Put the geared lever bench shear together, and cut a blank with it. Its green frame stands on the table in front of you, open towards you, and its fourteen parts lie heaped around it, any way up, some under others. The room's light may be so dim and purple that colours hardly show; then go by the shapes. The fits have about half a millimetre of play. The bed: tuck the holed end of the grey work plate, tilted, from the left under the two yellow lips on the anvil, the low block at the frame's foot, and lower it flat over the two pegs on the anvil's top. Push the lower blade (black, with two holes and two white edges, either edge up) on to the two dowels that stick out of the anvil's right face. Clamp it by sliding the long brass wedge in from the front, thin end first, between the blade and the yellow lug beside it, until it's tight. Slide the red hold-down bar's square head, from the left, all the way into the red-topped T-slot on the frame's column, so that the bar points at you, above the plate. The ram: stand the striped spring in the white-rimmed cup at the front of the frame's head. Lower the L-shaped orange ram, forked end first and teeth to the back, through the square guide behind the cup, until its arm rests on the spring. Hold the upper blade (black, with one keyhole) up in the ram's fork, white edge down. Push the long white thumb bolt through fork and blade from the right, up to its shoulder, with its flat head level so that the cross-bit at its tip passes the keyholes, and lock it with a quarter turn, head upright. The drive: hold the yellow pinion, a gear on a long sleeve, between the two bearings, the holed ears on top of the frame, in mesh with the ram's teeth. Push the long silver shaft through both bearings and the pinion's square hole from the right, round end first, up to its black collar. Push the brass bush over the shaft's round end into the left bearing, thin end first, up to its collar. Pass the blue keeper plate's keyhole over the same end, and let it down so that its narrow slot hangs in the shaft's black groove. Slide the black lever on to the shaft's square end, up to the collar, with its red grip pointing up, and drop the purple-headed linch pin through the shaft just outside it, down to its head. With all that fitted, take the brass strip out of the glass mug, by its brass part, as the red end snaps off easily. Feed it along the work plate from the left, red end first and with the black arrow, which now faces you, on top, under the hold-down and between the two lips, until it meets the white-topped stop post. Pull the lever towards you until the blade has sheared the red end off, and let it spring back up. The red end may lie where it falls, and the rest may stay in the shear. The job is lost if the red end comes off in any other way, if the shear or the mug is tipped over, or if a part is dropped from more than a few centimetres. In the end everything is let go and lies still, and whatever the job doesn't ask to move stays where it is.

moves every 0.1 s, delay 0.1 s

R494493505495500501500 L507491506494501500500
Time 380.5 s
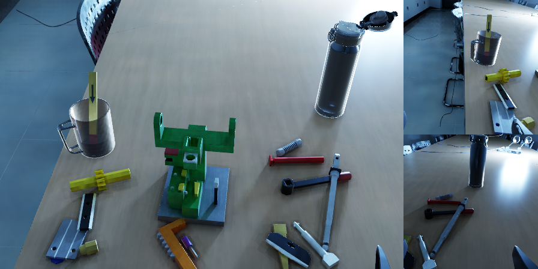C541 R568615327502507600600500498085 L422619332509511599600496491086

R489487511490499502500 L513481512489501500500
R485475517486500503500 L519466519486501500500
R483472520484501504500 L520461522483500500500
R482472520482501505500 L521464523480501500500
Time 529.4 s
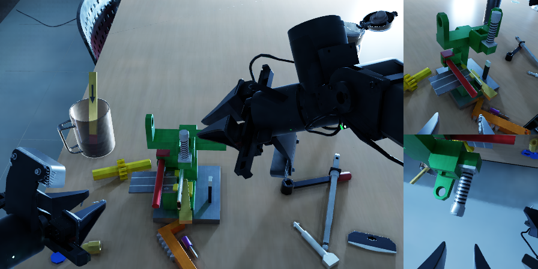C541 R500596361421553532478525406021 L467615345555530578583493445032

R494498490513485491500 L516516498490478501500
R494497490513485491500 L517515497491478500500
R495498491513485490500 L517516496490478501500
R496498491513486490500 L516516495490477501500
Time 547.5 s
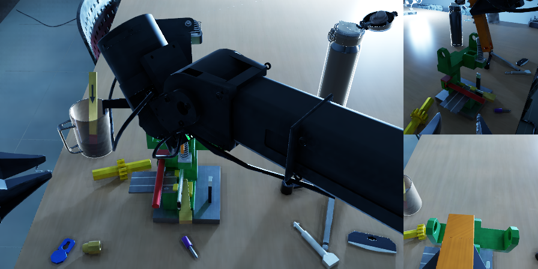C541 R493590372499553585600501500016 L450602351586512550550506413029

R507506513503504500490
R507504511502504499490
R507504510502504499490
R507504509502504499490
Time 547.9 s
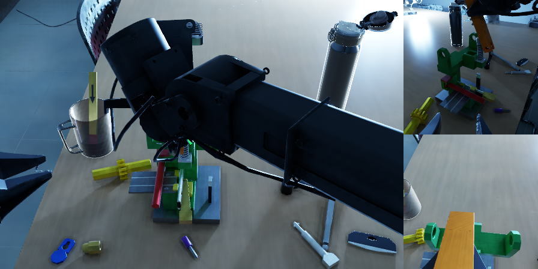C541 R493591373500552586600501500016 L450602351586512550550506413029

R507504509501504499490
R507503509501504499490
R507503509501504499490
R508503508502504500490
R508503508502504500490
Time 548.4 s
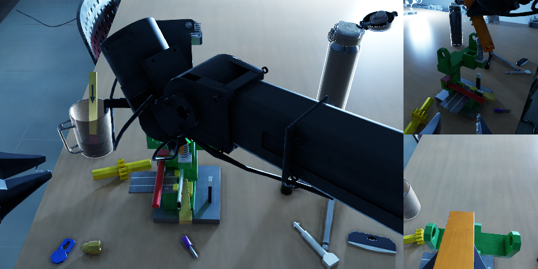C541 R493591374500552586600501500016 L450602351586512550550506413029

R507503508502504500490
R507503508501504499490
R507503508501504499490
R507503508501503499490
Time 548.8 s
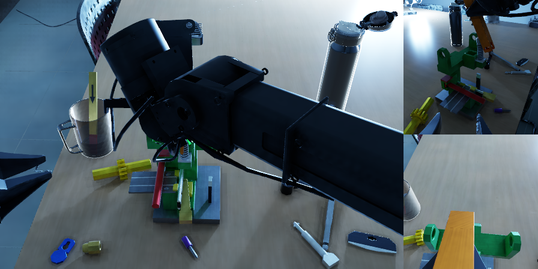C541 R493591374500551586600501500016 L450602351586512550550506413029

R508503507501503500490
R507503507501503500490
R507503507501504499490
R507503507501504499490
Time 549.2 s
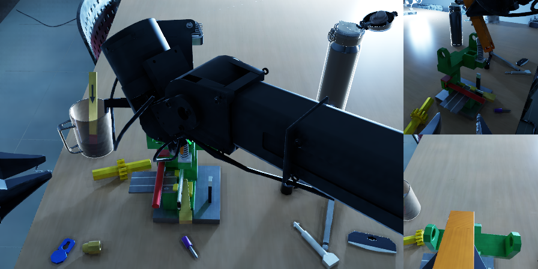C541 R493591374500551586600501500016 L450602351586512550550506413029

R507503507501504499490
R507503507501504499490
R507503507501504499490
R505498502501502500490
R502492498500501500490
R502485496503501500490
R502479496506501500490
R503475497511502500490
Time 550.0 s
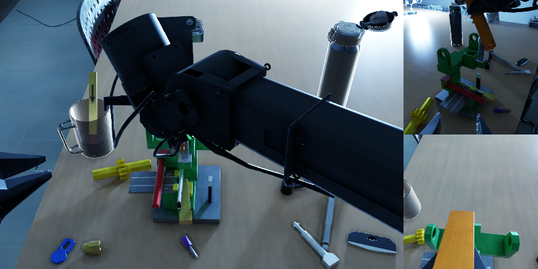C541 R493588373499551586600501501016 L450602351586512550550506413029

R505472499514503500490
R507474502515504500490
R507477504516504500490
R507483507516504500490
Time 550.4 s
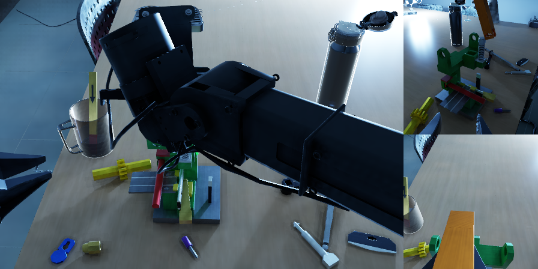C541 R493582372500538593600501500016 L450602351586512550550506413029

R507486508516504500490
R507488508516504500490
R507487508516504501490
R507486509516504502490
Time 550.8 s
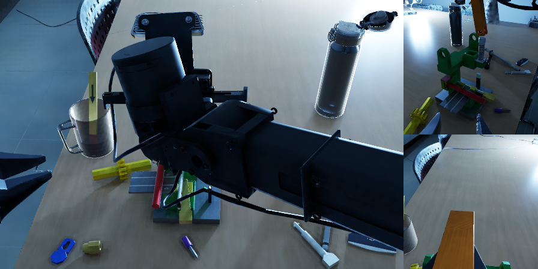C541 R494581375501524597600499499016 L450602351586512550550506413029

R508486508517504502490
R507492506513504501490
R505499505509504501490
R504507503505503501490
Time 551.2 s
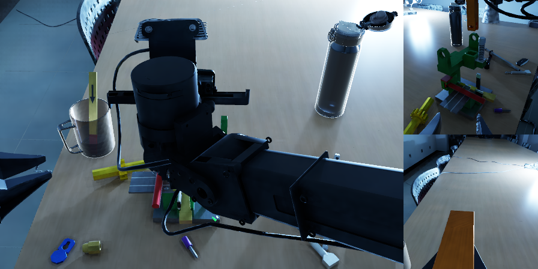C541 R495579377502508600600500498016 L450602351586512550550506413029

R504511502503502501490
R504513501
R504512501
R503511502
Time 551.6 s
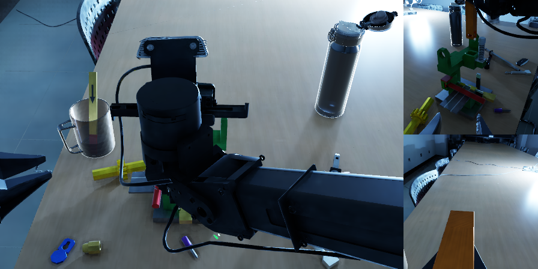C541 R495584377503505600600500497016 L450602351586512550550506413029

R503506502
R503504501
R503504501
R502506501
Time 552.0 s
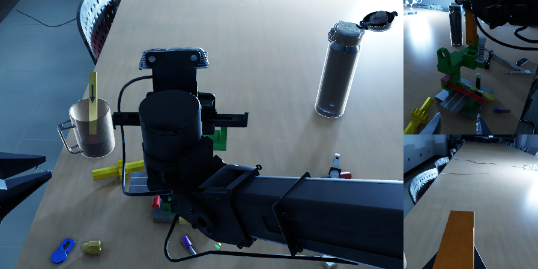C541 R495587377503505600600501497016 L450602351586512550550506413029

R502507501
R503507501
R503503501
R503500501
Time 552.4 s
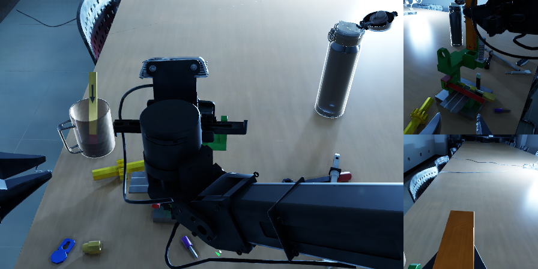C541 R495590377503505600600500497016 L450602351586512550550506413029

R503498501
R503499501
R503499501
R503499501
R502499501
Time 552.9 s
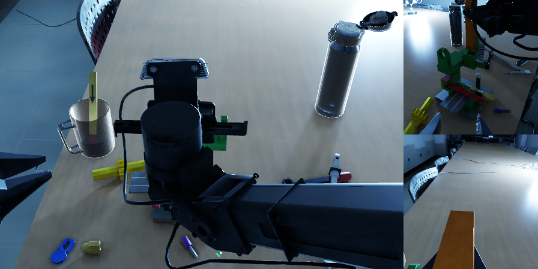C541 R496590377503504600600501497016 L450602351586512550550506413029

hold
hold
hold
hold
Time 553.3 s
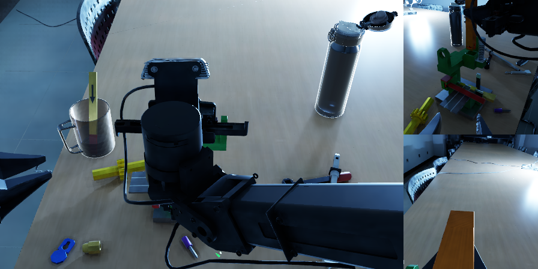C541 R496590377504504600600501496016 L450602351586512550550506413029

R499502499
R498504498
R497506497499499499490
R497506497
R498505498
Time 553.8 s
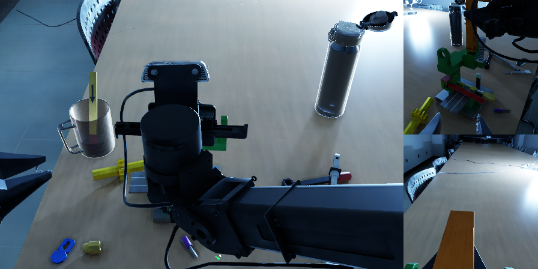C541 R496591377504504600600501496016 L450602351586512550550506413029

R498506499
R498507499
R498505499
R498504499
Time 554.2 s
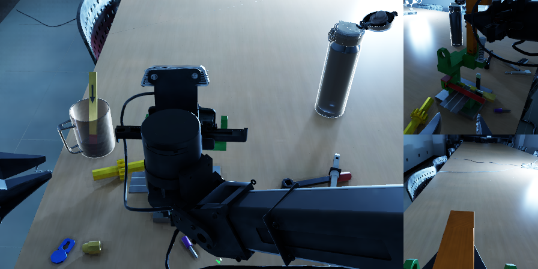C541 R496592377504504600600501496016 L450602351586512550550506413029

R498504499
R498503499
R498503500
R498504499
R498503499
R499502500
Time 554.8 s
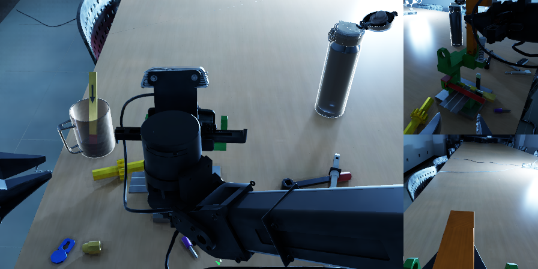C541 R496593377504505600600500496016 L450602351586512550550506413029

hold
hold
R500506500
R500511501
R500516501
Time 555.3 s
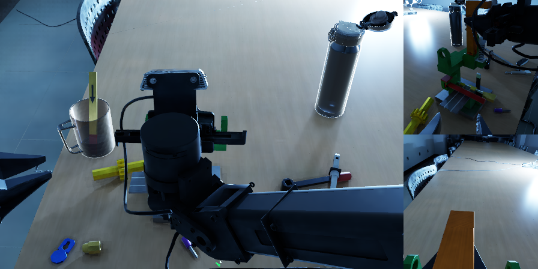C541 R495596377504505600600500496016 L450602351586512550550506413029

R500515501
R501513500
R501513500
R501510500
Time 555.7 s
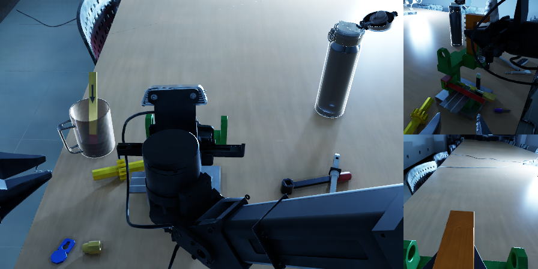C541 R495601377503505600600500497016 L450602351586512550550506413029

R501509501
R500509501
R501509501
R501506501
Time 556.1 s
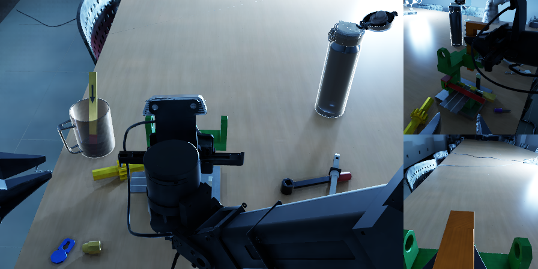C541 R495604377504505600600500496016 L450602351586512550550506413029

R501506501
R500508501
R501509501
R501507501
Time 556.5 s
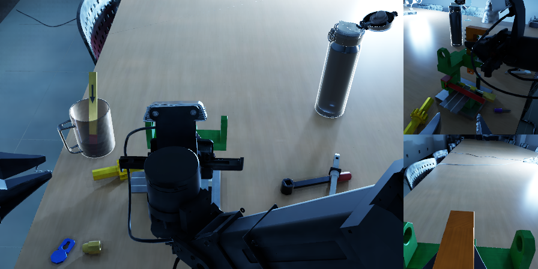C541 R495607377504505600600500496016 L450602351586512550550506413029

R501504501
hold
hold
hold
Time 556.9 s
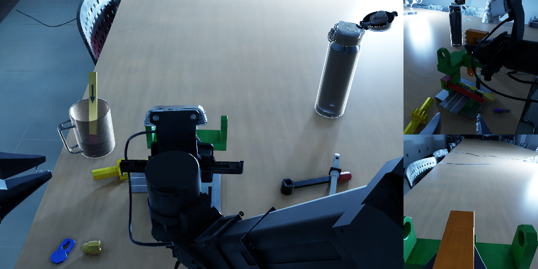C541 R495608377504505600600500496016 L450602351586512550550506413029

R500500500
R499499500
R499499500499500500514
R499499500499500500512
R500500500500500500510
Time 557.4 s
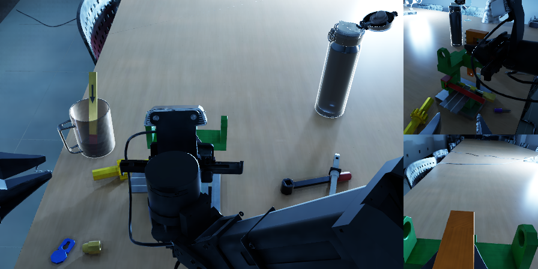C541 R495608377503506600600500497026 L450602351586512550550506413029

hold
hold
hold
R500500492
